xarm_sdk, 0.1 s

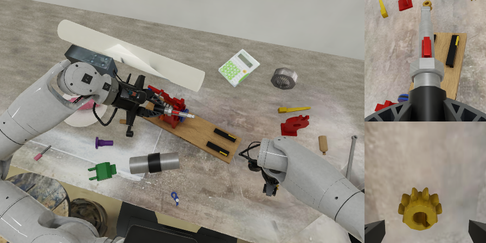R 329 -304 74, -2 -25 -97, 99 -10 1, 64. L 420 116 255, 18 -71 -68, -97 0 -26, 26. Camera 105 -29 965, 38 9 -92, 23 -97 0
right.set_servo_cartesian([329.2, -303.6, 74.0, 179.4, 14.4, 83.9])
right.set_gripper_position(610)
left.set_servo_cartesian([419.8, 116.2, 255.1, -159.0, -43.3, -104.6])
left.set_gripper_position(246)

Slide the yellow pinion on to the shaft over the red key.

right.set_servo_cartesian([326.2, -305.8, 70.6, 179.8, 14.7, 84.2])
right.set_gripper_position(618)
left.set_servo_cartesian([419.7, 116.2, 255.4, -159.1, -43.2, -104.6])
left.set_gripper_position(0)
